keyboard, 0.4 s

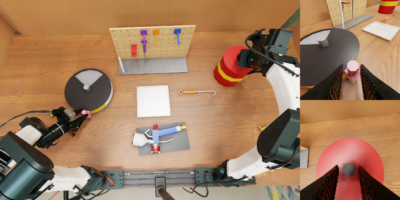R 391 635 417, 5 78 62, 100 0 -9, 38. L -305 726 195, 60 41 68, 74 3 -67, 32. Camera 801, -1 94 34, 100 1 0

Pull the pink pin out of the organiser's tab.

R> d1 f9 w5 x5 L> a4 f3 w5 x1
